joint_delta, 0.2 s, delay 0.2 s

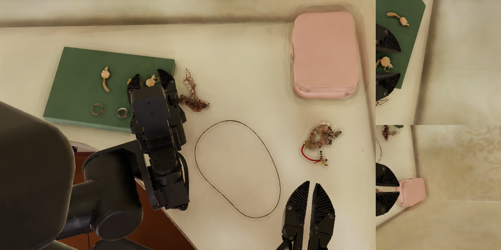R joints 73 -9 -6 -147 -9 -5 5, 257 -220 200, 95 16 -28, 16 -99 -3, 8. L joints -2 9 -52 -91 25 -5 84, 403 107 46, 76 53 -38, 57 -82 0, 32. Camera 68 -185 870, 31 22 -93, 38 -92 -9

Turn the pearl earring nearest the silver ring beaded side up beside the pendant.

R500500500500500500500499 L516483521511481498480501
